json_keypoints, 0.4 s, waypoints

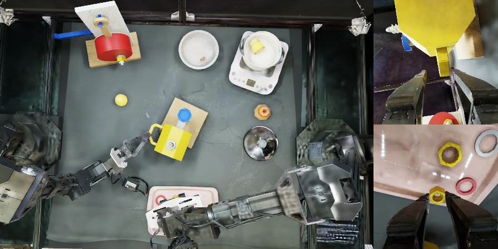R -161 4 44, 2 -2 -100, -32 95 -2, 20. L 34 92 78, 58 -82 -4, 5 9 -99, 33. Camera 3 -17 860, 9 -1 -100, 3 -100 1
{"right": {"points": [-162.9, 6.3, 163.8, -154.4, -14.7, 44.3, -167.2, 23.5, 43.4]}, "left": {"points": [-34.8, 190.1, 82.5, 35.7, 94.3, 51.3, 32.8, 89.8, 104.4]}}

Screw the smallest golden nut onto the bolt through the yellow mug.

{"right": {"points": [-83.5, 27.5, 264.6, -76.0, 21.2, 144.6, -89.8, 35.6, 144.6]}, "left": {"points": [-35.1, 189.8, 82.5, 35.5, 94.1, 51.4, 32.5, 89.6, 104.6]}}
